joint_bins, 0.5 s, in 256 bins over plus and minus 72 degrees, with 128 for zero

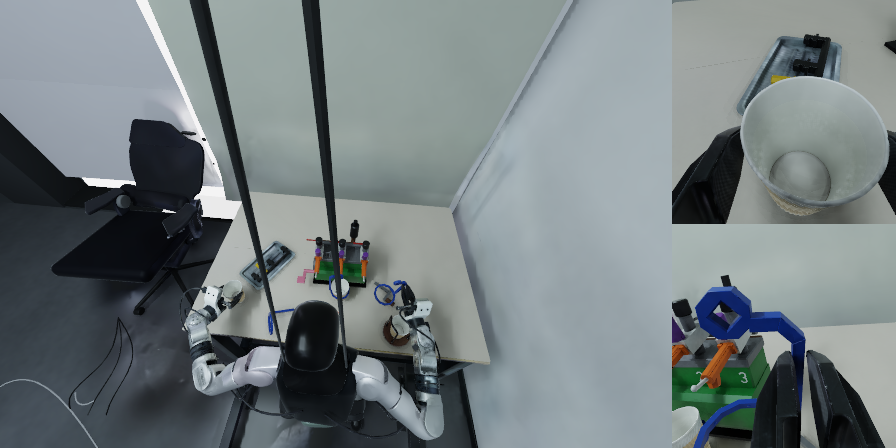R joints 27 -53 -37 -32 77 5 12, 271 -258 239, 97 24 9, 25 -96 -14, 7. L joints 11 59 34 18 -43 10 -54, 258 363 107, 89 -30 -35, -31 -95 2, 69. Camera -124 -46 1026, 63 4 -77, 9 -100 2

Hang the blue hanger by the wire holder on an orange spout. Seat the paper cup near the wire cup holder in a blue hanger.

105 125 167 104 112 135 109 0 137 135 132 77 106 161 145 211
